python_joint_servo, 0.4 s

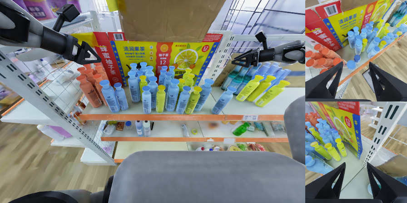R joints -26 62 10 -87 35 31 -71, 610 -399 262, 60 64 -48, 73 -68 0, 56. L joints -96 98 -74 -116 79 36 -32, 440 288 344, 63 -44 -64, -57 -82 0, 69. Torso joints 704. Base. Camera 66 60 494, 69 0 -72, 1 -100 0
right.servo_j([-0.452, 1.084, 0.169, -1.526, 0.616, 0.532, -1.234])
right.gripper.move(0.056)
left.servo_j([-1.667, 1.708, -1.291, -2.024, 1.382, 0.625, -0.557])
left.gripper.move(0.069)
torso.move(0.704)
base.move(0.000, 0.000, 0.000)

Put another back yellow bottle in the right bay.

right.servo_j([-0.669, 0.814, -0.036, -1.322, 0.430, 0.309, -1.499])
right.gripper.move(0.057)
left.gripper.move(0.070)
